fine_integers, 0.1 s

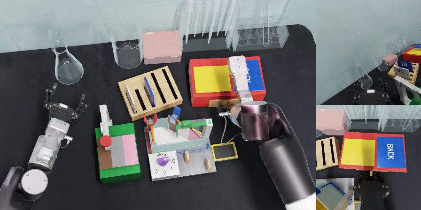R 567 -185 30, 53 5 -85, 7 -100 -1, 28. L 579 251 128, 96 -26 -8, -27 -89 -36, 69. Camera 96 35 1084, 42 -2 -91, -4 -100 0
56666,-18455,3048,-29916,-949,-8515,2819,57904,25058,12819,-21435,7073,-20837,6940

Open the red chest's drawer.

56897,-18769,2749,-30040,-1024,-8544,2754,57904,25058,12819,-21435,7073,-20837,6940
